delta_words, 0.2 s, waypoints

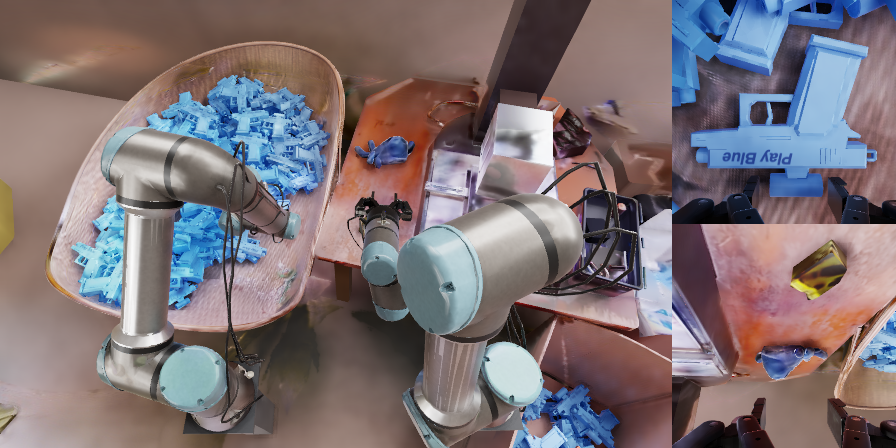R 104 819 612, 12 45 89, -99 0 13, 55. L -244 1144 721, 12 99 4, 99 -13 11, 59. Camera 1461, -2 84 54, 100 3 0

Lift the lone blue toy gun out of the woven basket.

R open 1 L right 1 down 3 away 1 close 40
